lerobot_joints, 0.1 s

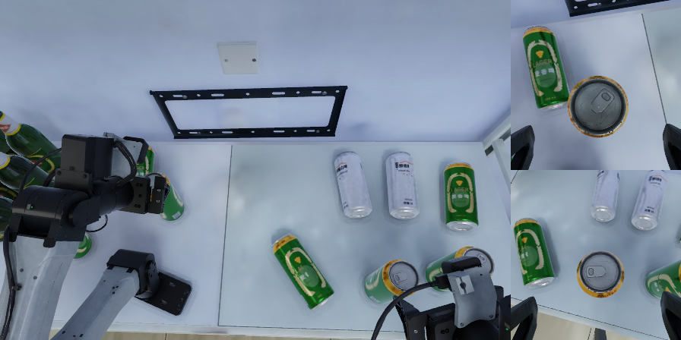R joints 32 36 55 -66 -3 -2, 150 -205 231, 54 40 -74, 59 -81 -1, 98. L joints 13 38 53 -72 0 1, 162 345 202, 53 12 -84, 21 -98 -1, 98. Camera -1 3 787, 42 21 -88, 37 -93 -5
{"right_j1.pos": 32.0, "right_j2.pos": 36.2, "right_j3.pos": 54.5, "right_j4.pos": -66.4, "right_j5.pos": -2.9, "right_j6.pos": -2.5, "right_grip.pos": 100, "left_j1.pos": 12.8, "left_j2.pos": 38.3, "left_j3.pos": 53.1, "left_j4.pos": -71.9, "left_j5.pos": 0.3, "left_j6.pos": 0.9, "left_grip.pos": 100}

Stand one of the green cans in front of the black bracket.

{"right_j1.pos": 34.0, "right_j2.pos": 34.4, "right_j3.pos": 50.1, "right_j4.pos": -61.2, "right_j5.pos": -0.7, "right_j6.pos": -0.3, "right_grip.pos": 100, "left_j1.pos": 12.7, "left_j2.pos": 37.6, "left_j3.pos": 52.8, "left_j4.pos": -70.5, "left_j5.pos": 0.0, "left_j6.pos": 0.1, "left_grip.pos": 100}
